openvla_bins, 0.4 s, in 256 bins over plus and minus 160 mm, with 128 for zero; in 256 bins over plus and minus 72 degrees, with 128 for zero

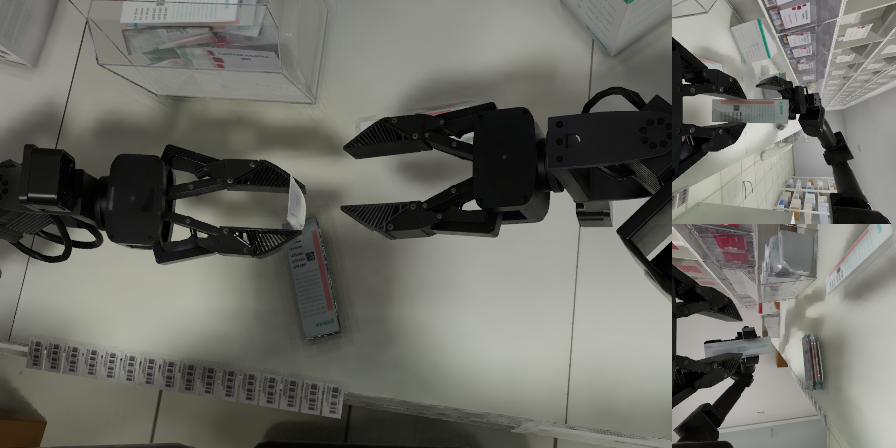R 18 -37 713, -90 6 43, -5 97 -24, 49. L -40 -11 741, 100 5 -3, -6 99 -13, 36. Camera 856, -17 -25 -95

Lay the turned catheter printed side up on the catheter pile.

148 100 180 129 188 108 123 125 126 151 169 86 148 62
